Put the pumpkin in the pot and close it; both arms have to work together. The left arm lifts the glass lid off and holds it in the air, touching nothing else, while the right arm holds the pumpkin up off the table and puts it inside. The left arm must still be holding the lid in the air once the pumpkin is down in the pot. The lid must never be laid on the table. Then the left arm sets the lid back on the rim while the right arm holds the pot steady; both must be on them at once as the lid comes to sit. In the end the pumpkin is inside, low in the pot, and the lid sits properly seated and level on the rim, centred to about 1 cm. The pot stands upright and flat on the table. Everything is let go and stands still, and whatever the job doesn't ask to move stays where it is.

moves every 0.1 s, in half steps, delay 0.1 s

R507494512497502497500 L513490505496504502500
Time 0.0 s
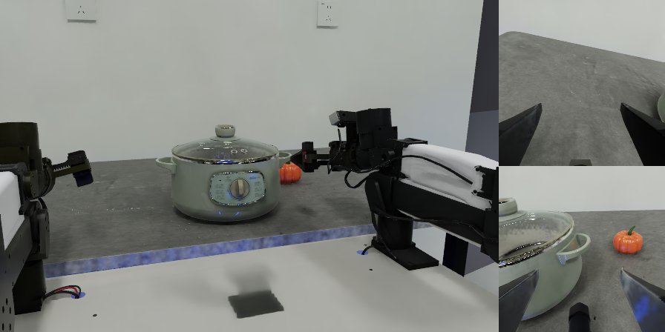C513 R530552488439523576579513559089 L407553451481523595594477525089

R516490521495504493500 L527480512494508501500
R532470552489506485500 L553450527489516505500
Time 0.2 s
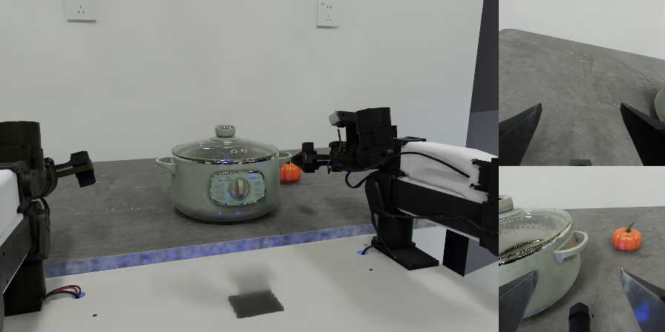C513 R531552489441526577581513557089 L410553452484525595595478522089

R540456576484508479500 L576428538485524506500
R538460606476512471500 L598416548482530508500
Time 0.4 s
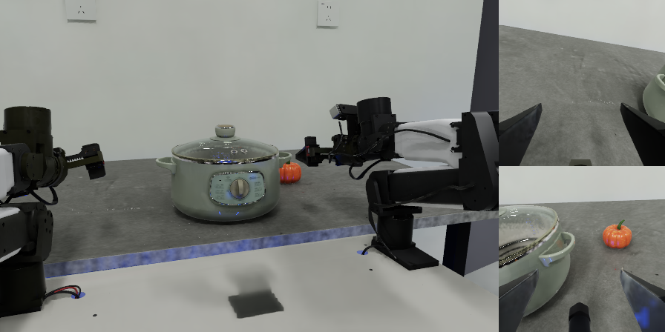C513 R535550495446534577584512553089 L416549454491530595597480515089

R531472620468512466500 L607418553478532510500
R513504628461516462500 L615432556474536511500
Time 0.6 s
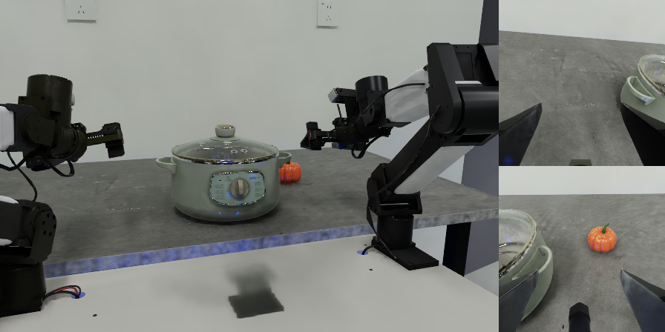C513 R539546505452545575587510549089 L427540459501536593599484505089

R494526625458518464500 L618440555473538514500
R470550610458516468500 L623454555472542517500
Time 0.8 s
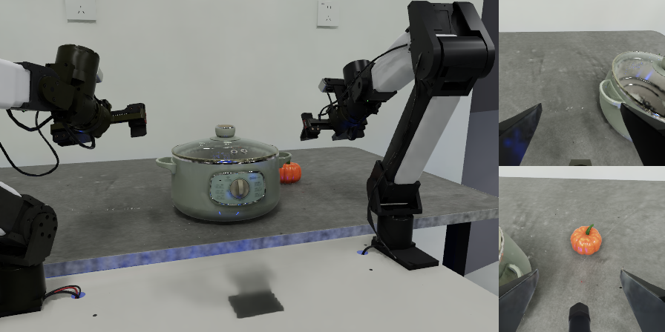C513 R539547518462560570590505544089 L438533465512544589599487494089

R459556599460516474500 L627460555473544518500
R456556574468514481500 L629474554474548520500
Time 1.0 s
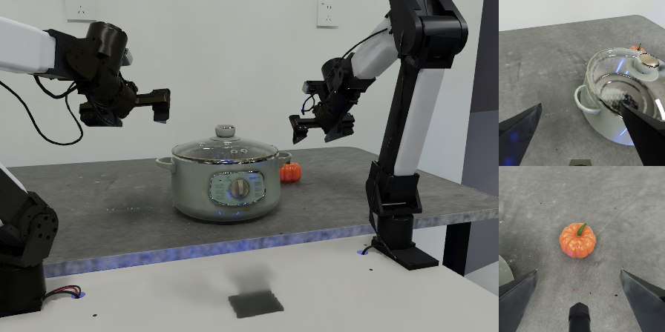C513 R536551529472572563592501540089 L450529470521552583598491481089

R461550555475512487500 L628482553475548522500
R473534534483510492500 L609494544478542520500
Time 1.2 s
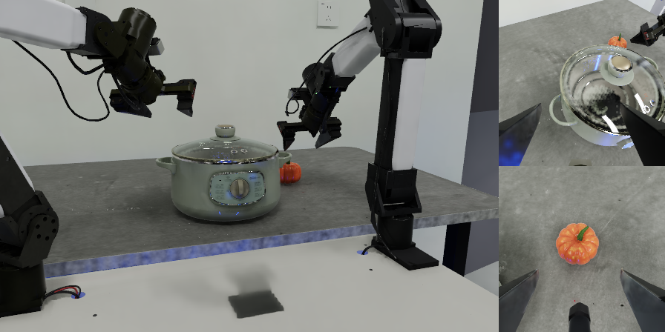C513 R532556535478580556593500537089 L463526476529560574594495467089

R481524521489506494500 L590500535482536519500
R491512510495504498500 L558504522489524514500
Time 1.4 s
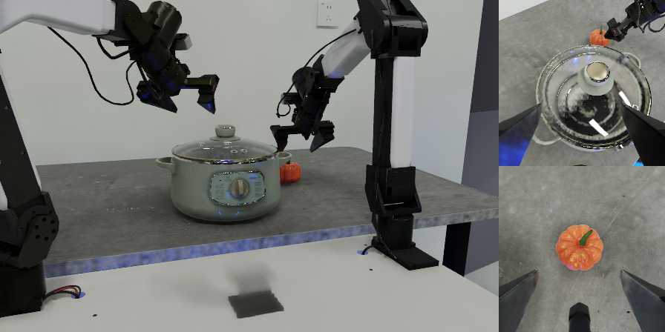C513 R529559538481583553594499535089 L473525481535567566590498456089

R496506506 L537504514492518508500
R497504503 L516504506495508504500
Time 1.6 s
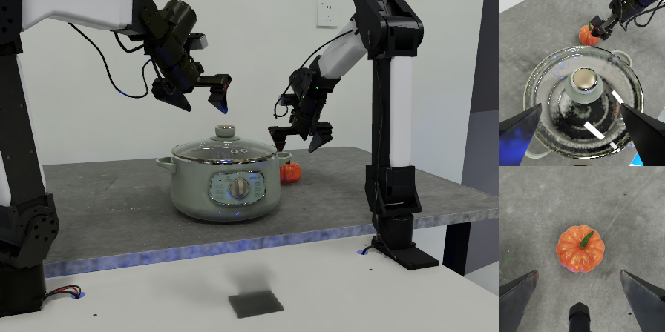C513 R529560539482584552594499534089 L478525483537570561586499449089

R499504503 L508502503
R499504503
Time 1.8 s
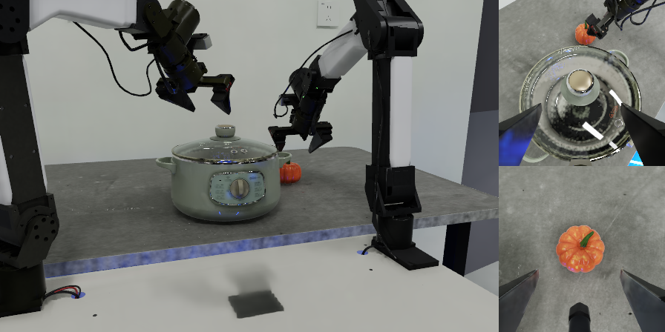C513 R529560539482584552594499534089 L479525483537571560585499447089

R499504503 L502500504
L502500504
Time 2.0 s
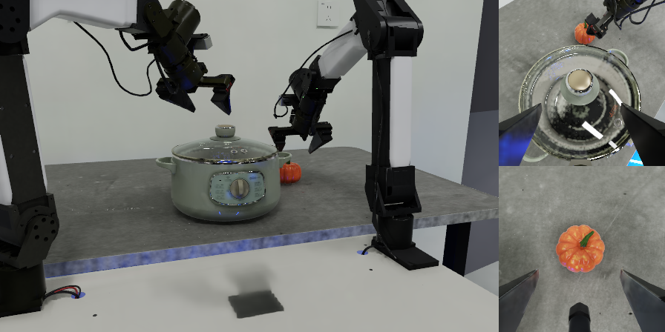C513 R529560539482584552594499534089 L480525483537571559585499447089

hold
hold
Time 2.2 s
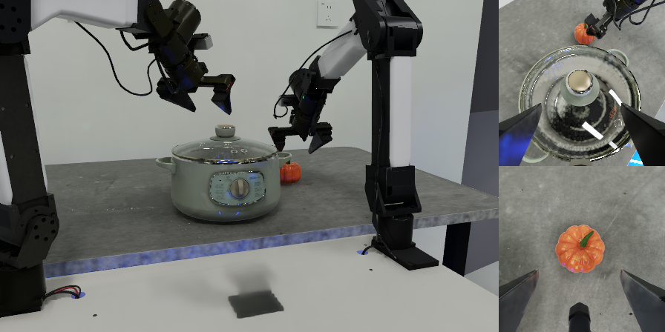C513 R529560539482584552594499533089 L480525483537571559585499447089

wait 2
R495510509 L504508509500500500495
R492520517 L509514516500500500495
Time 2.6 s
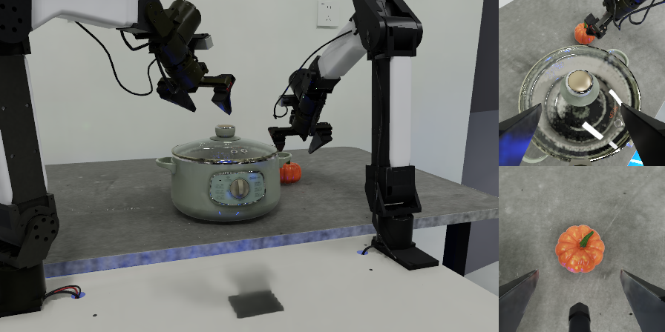C513 R528561539482584552594499533089 L480526483537572559585499447088

R488540532 L517528534500500500486
R484554542 L526536548502500499489
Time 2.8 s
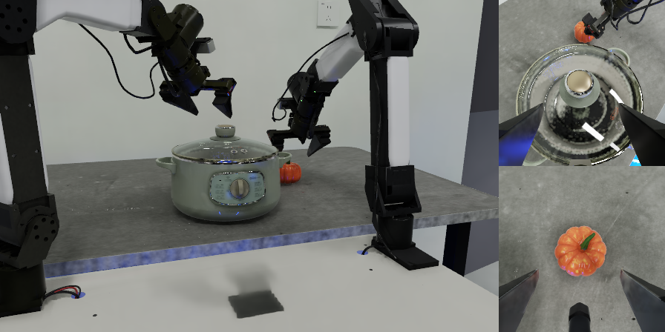C513 R528563541483584551594499533089 L481528485537572559585500447082

R483558545 L526540548502500499489
R485552540 L525536541504500498495
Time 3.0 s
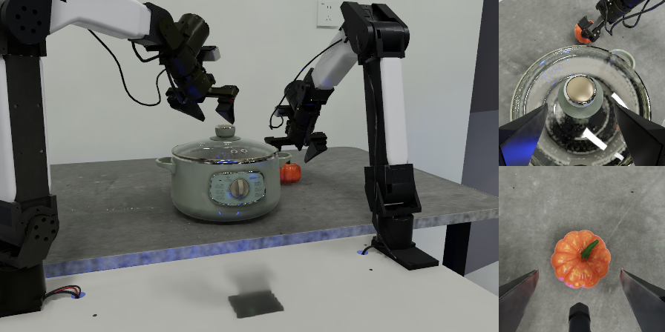C513 R526569545483584551594499533089 L483532489536573558585500447073

R487540534 L520524535
R490532526 L516520530
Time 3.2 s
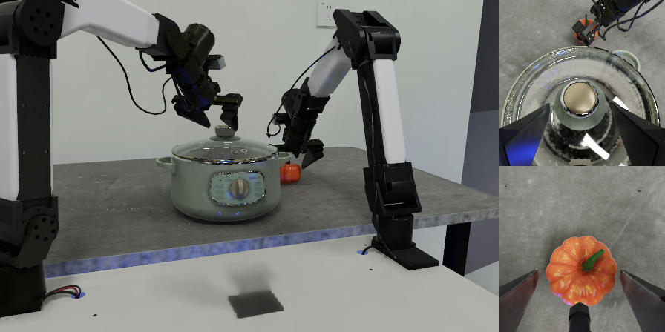C513 R525574548483584551594499533089 L485536492536573558585500447070

R493522518 L510512522
R496514511 L506508515
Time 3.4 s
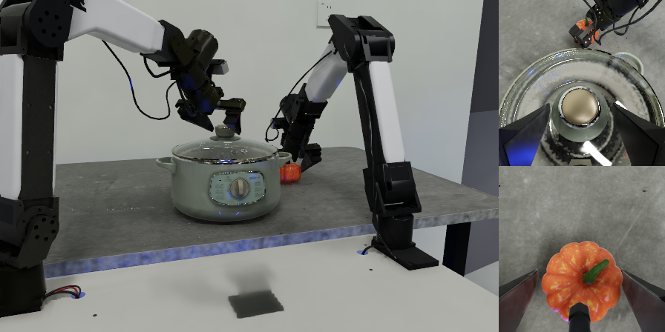C513 R524577551483584551594499533089 L487538495537572559585500447070

R498506505500500500460 L504502509501500497460
R499502503500500500460 L502498505501500497460
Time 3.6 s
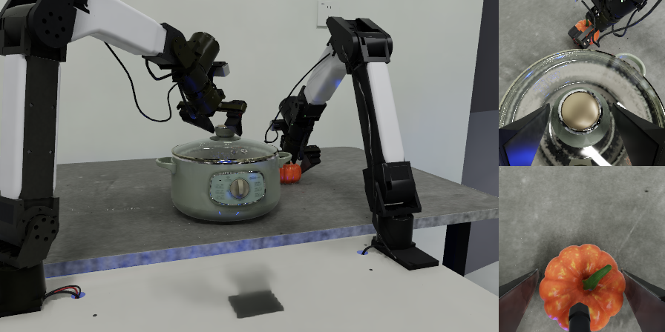C513 R524578551483584552594499533085 L487539495537572559585500447063

R500502500500500500460 L502498504499500498460
R500502500500500500460 L502498504501500497460
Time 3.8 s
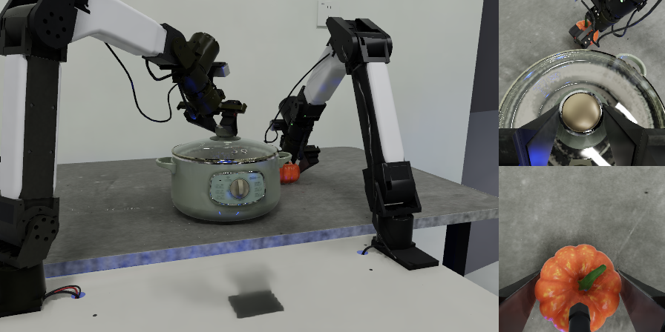C513 R524578552483584552594499533079 L487539496537572559585500447045

R500504500500500500460 L501498502502500499460
L501498502501500497460
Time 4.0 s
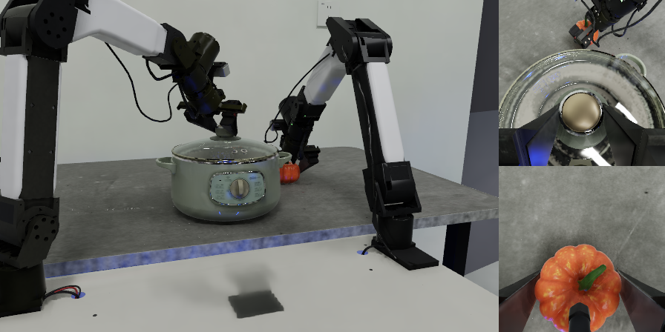C513 R524578552483584552594499533079 L487539496537572559585500447045

hold
hold
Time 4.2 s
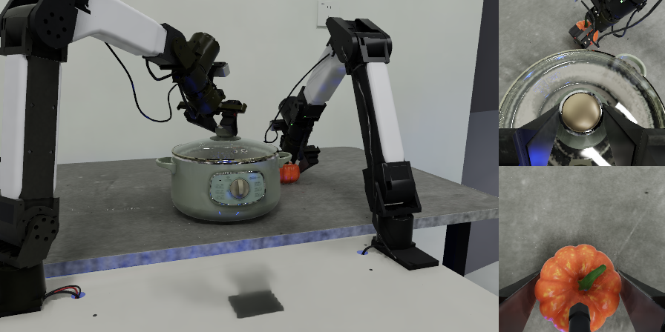C513 R524578552483584552594499533079 L487539496537572559585500447045

hold
hold
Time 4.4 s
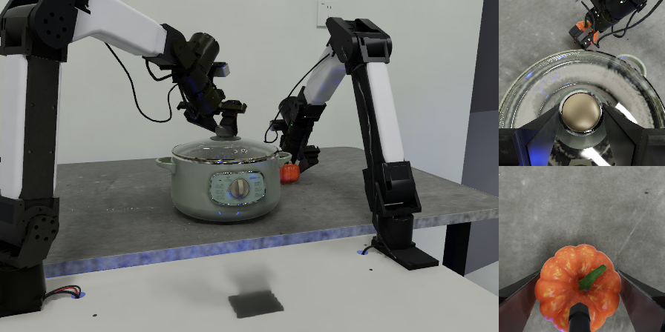C513 R524578552483584552594499533079 L487539496537572559585500447045

R501484497 L503484501
R501468497 L503470501
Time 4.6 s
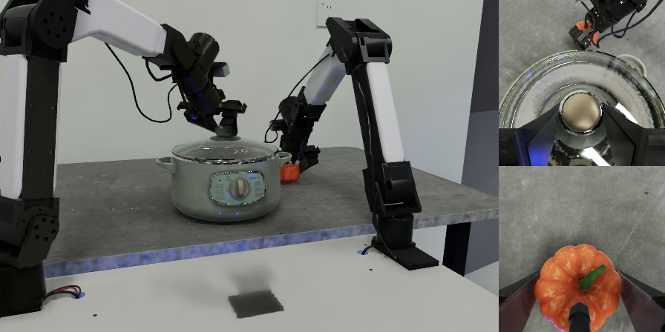C513 R524578552483584552594499533079 L487539496537572559585500447045

R497422493498494501490 L490440507500496500490
R493386490500486500490 L480412513504494498490
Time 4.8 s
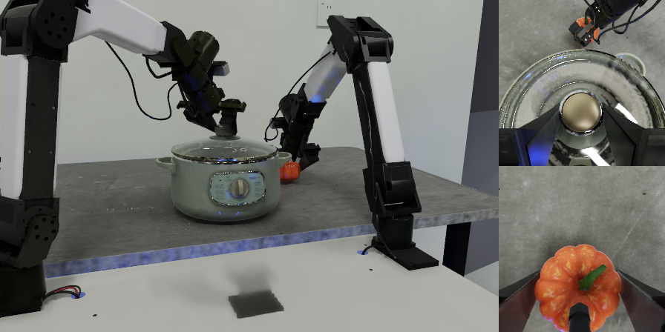C513 R524575551483584551594499533079 L487538495536574557585499447045

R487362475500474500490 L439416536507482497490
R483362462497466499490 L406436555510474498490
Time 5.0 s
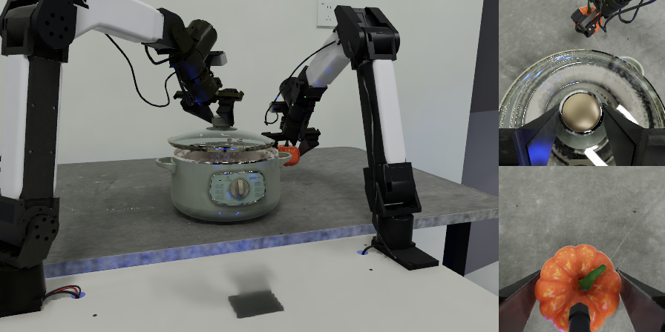C513 R523566552481583552594499535079 L485534496535575556585499448045

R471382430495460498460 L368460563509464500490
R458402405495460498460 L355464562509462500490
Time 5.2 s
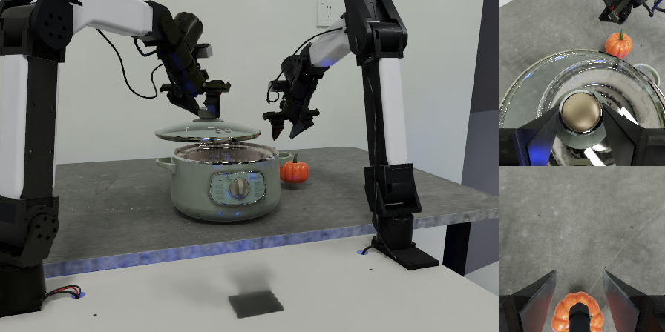C513 R521549548475583550589499546043 L474530501530575559590498457045

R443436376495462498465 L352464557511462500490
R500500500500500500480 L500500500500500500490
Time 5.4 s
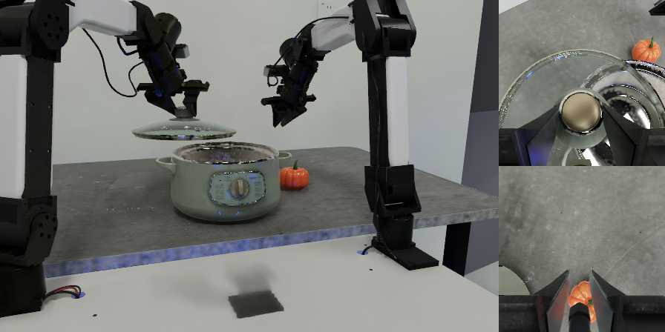C513 R517540539470583546582499557012 L459530506522575562595499468045

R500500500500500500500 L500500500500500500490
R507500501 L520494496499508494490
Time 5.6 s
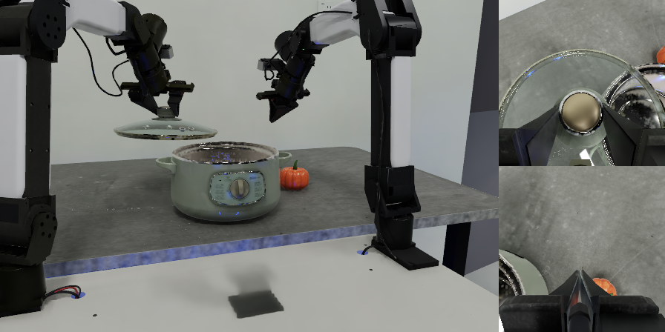C513 R515540537469584545581499558000 L456531507518576562596500472045

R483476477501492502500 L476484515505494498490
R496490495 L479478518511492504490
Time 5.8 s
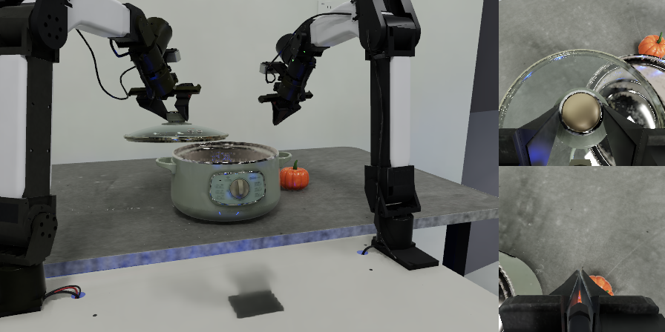C513 R515539536469584545581498558000 L457532505522578559595497469045

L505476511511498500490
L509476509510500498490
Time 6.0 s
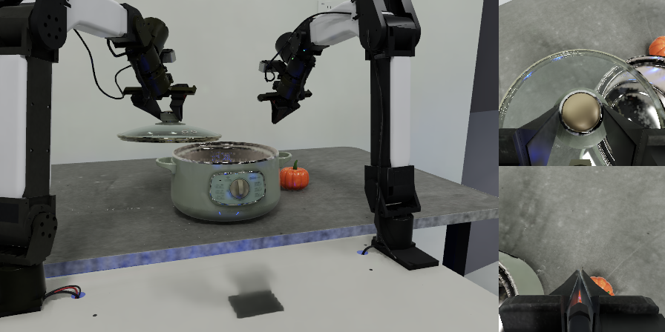C513 R515539536469584545581498559000 L455533506519578559596498471045

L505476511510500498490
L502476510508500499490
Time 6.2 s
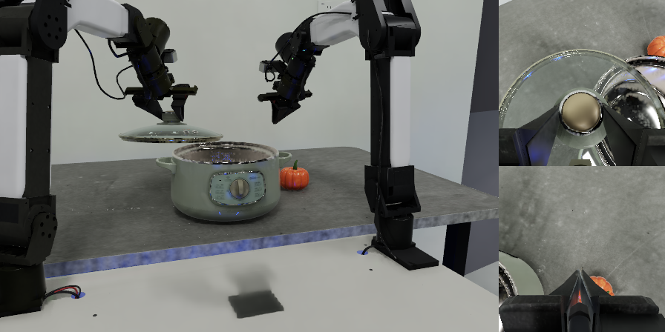C513 R515539536469584545581498558000 L455533506520578560596498471045

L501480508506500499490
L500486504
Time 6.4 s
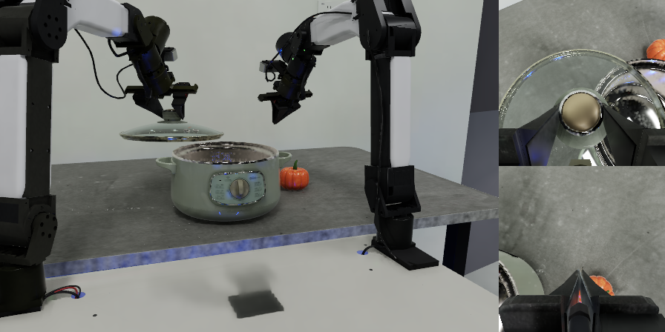C513 R515539536469584545581499559000 L456531507520577561596498471045

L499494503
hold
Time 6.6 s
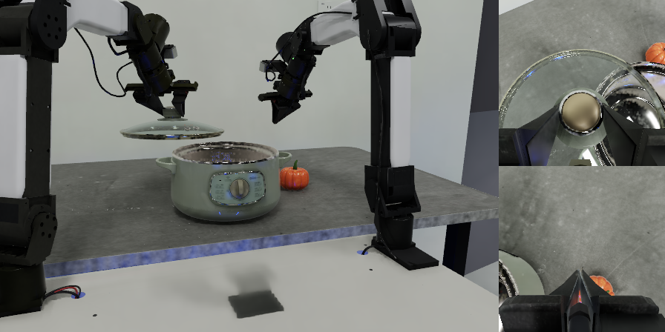C513 R515539536469584545581499559000 L456530507520576562596498471045

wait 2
R508508499501492502540 L498488501
R515516495501484502540 L495476502503498501490
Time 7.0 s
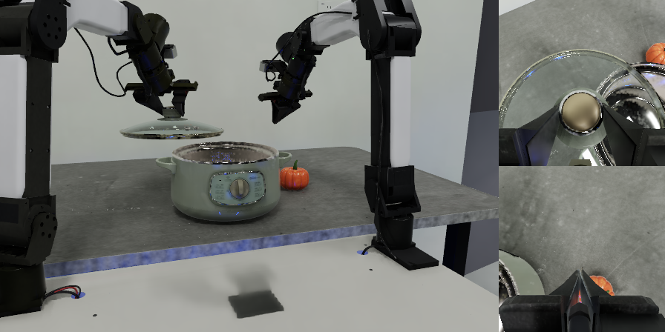C513 R515539535468584545580499560005 L456530507520576562596498471045

R537538490500464500540 L465472511504490500490
R554554485500448500540 L436478519505482502490
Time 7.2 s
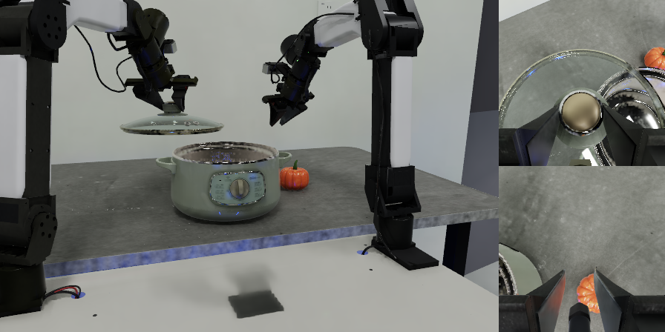C513 R516540535466584543578500562030 L456527508520575563596499471045

R565564480500436500540 L407484528506474504490
R564568476503430501531 L396488533508472503490
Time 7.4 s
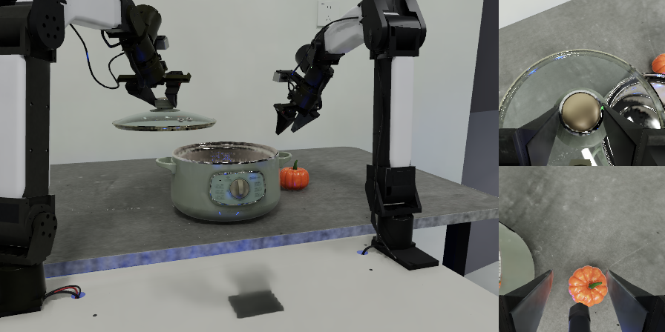C513 R524546533459584536566500575066 L449525510516573566597500477045

R555560476503436501515 L409490532510476502490
R541552475501444502505 L425490529510480502490
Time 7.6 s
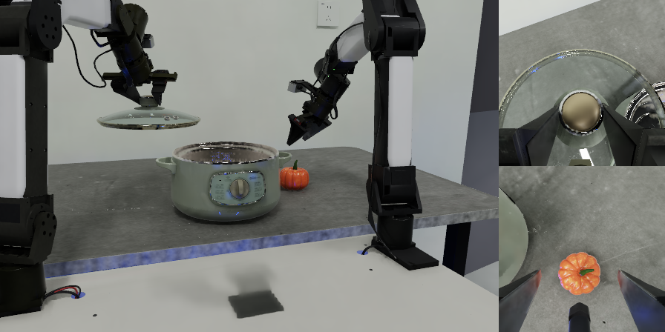C513 R531553532453584527550500587086 L439524513509572569599501486045

R525532482501460502500 L454494520505486502490
R513520485499472503500 L473500512503492501490
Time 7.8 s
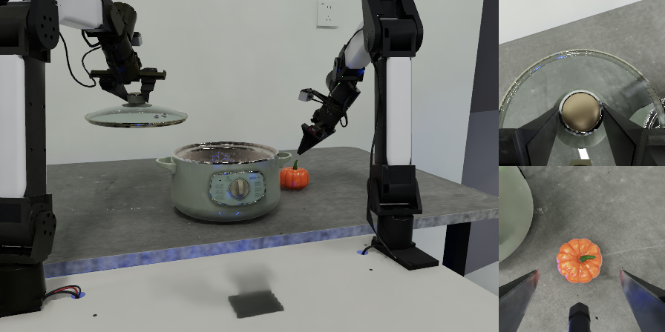C513 R535557530449584520537500593088 L432522515504570572600503492045

R503508492499486503500 L488504507
R499504492499494503500 L493504505
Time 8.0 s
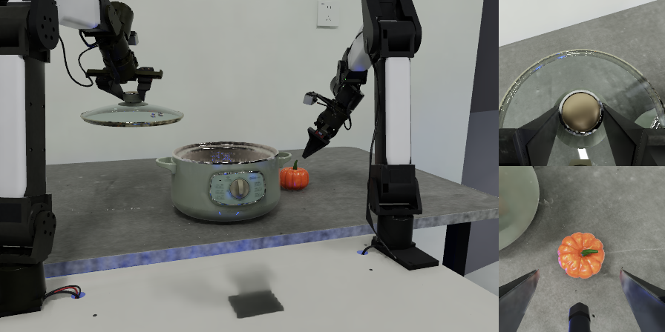C513 R537558530448584516530500595088 L431522516502569572600503494045

R495502493 L497506503
R496502495 L497506503
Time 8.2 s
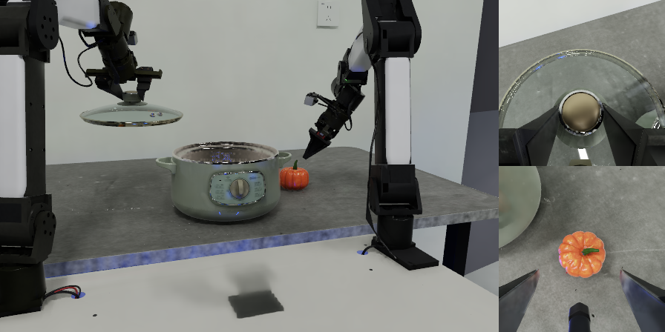C513 R537559529448584516528499596088 L430522516502569573600503494045

R496500495 L497506503
R496500495 L497506503
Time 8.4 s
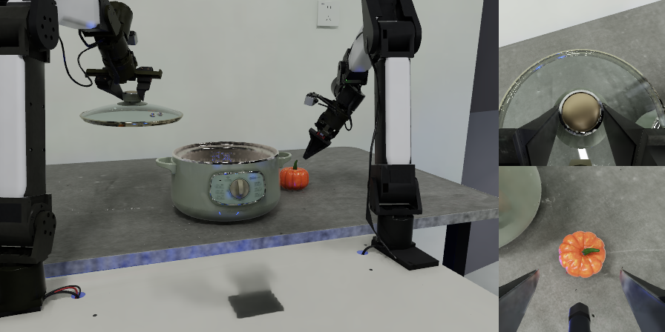C513 R537559529448584516528499596088 L430522516502569573600503494045

R498502496 L499506503
L501504502
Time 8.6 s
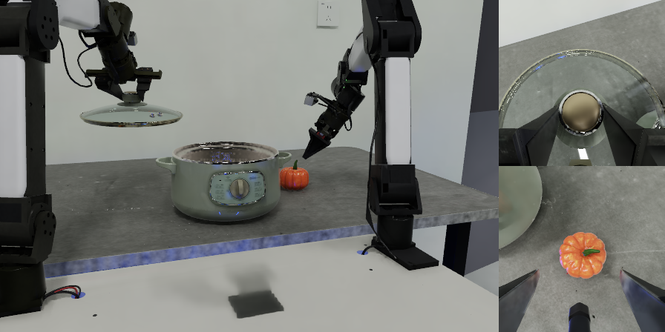C513 R537559529447583516528500596088 L430522517502569572600503495045

hold
hold
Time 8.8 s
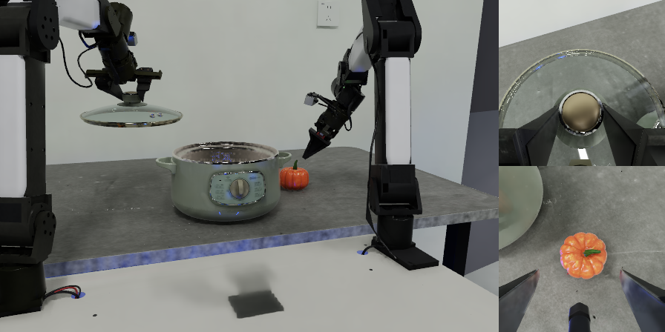C513 R537559529447583515528500596088 L430522517502569572600503495045

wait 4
R495512502
R487524506
R475548513
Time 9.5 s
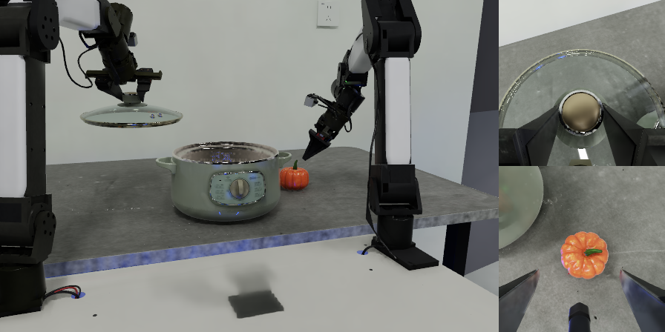C513 R536560529447583515528501596088 L430522517502569572600503495045

R467562519499502498500
R466564522
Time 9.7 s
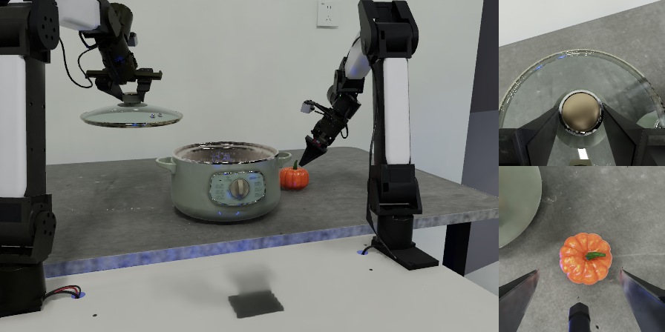C513 R534565529446583514527502596088 L430522517502569572600503495045

R468558521
R473546518504504498500
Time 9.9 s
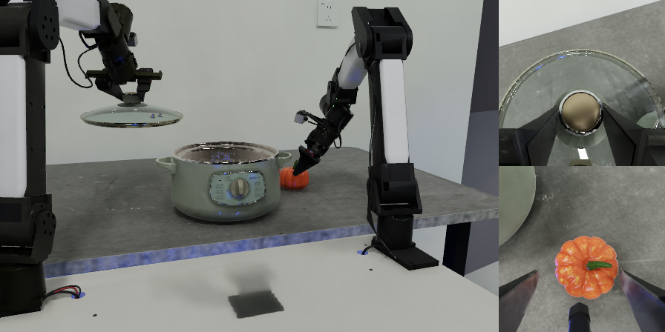C513 R530571531446583513527502596088 L430522517502569572600503495045

R478538514
R487524515
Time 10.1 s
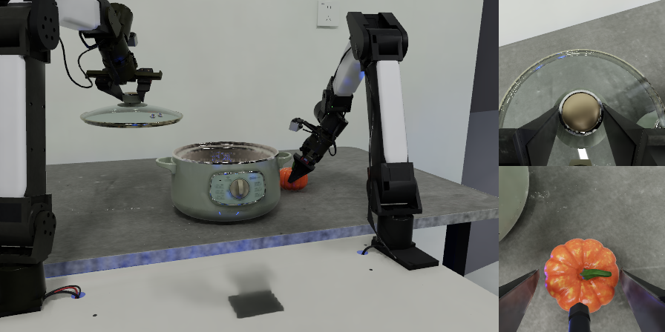C513 R528576532446583513527502596088 L430522517502569572600503495045

R492516512
R497508508503502497460
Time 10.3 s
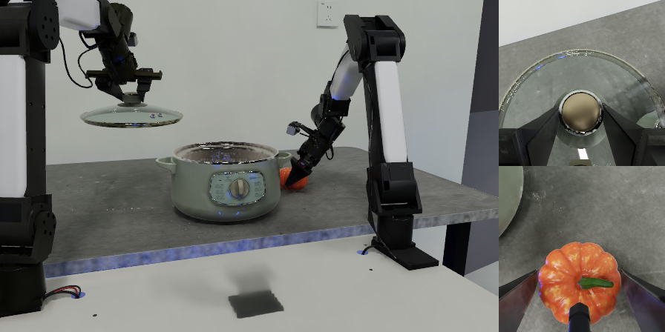C513 R526578532446583514528502596088 L430522517502569572600503495045

R500504504501502497460
R502502504501502497460
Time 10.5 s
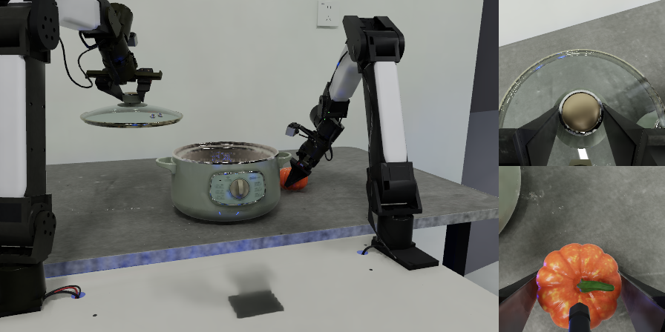C513 R526578533447583514528501596079 L430522517502569572600503495045

R502502504501502497460
R502502504501502497460
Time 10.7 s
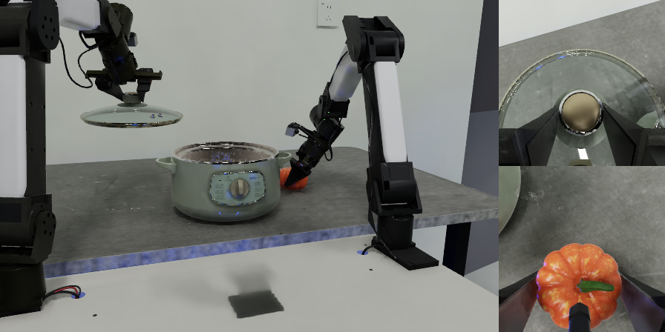C513 R526578533447583514528501596078 L430522517502569572600503495045

hold
hold
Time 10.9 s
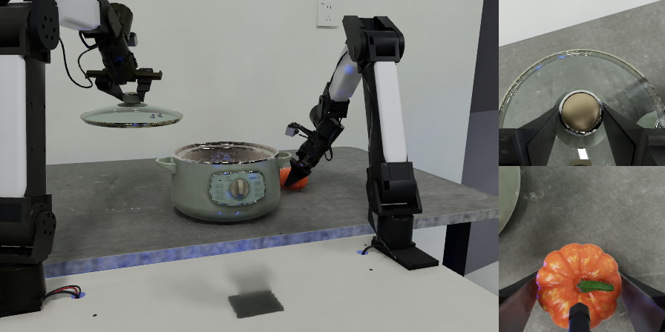C513 R526578533447583515528501596078 L430522517502569572600503495045

hold
hold
